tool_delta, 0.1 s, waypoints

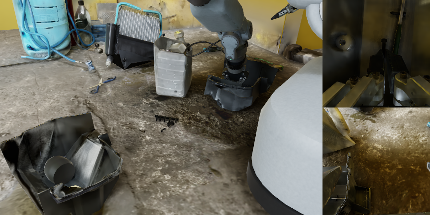R 449 241 1178, -69 61 40, 51 2 86, 101. L 290 491 1011, 19 91 37, 89 0 -46, 5. Camera 527, 0 48 87, 100 0 0

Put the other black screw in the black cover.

R500500500 L500500500500500500525
